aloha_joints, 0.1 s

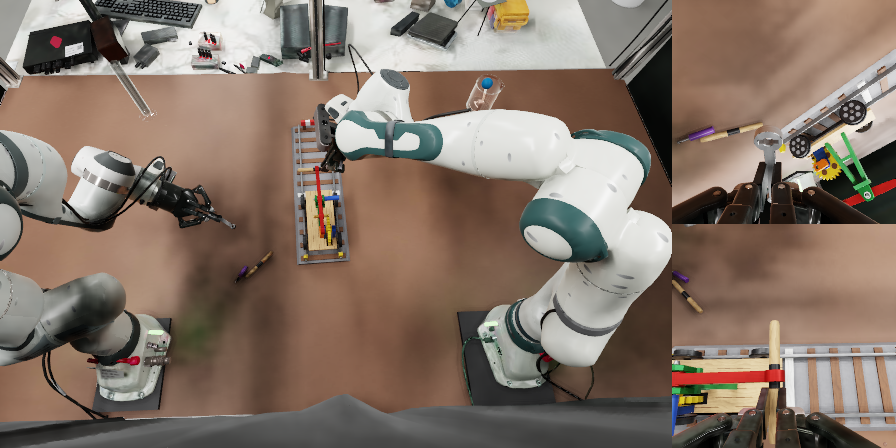R joints 58 18 -13 -113 37 142 -75, 435 -10 205, -2 42 -91, 100 5 0, 9. L joints 25 -4 -34 -156 -69 119 -2, 314 304 137, -17 -79 -59, 80 -46 39, 8. Camera -154 -9 1117, 41 -2 -91, -3 -100 2
[0.434, -0.068, -0.585, -2.729, -1.199, 2.070, -0.039, 0.09, 1.011, 0.310, -0.235, -1.966, 0.646, 2.472, -1.313, 0.11]

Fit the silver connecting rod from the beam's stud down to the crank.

[0.428, -0.025, -0.585, -2.702, -1.197, 2.011, 0.110, 0.00, 1.011, 0.310, -0.235, -1.966, 0.646, 2.472, -1.313, 0.00]
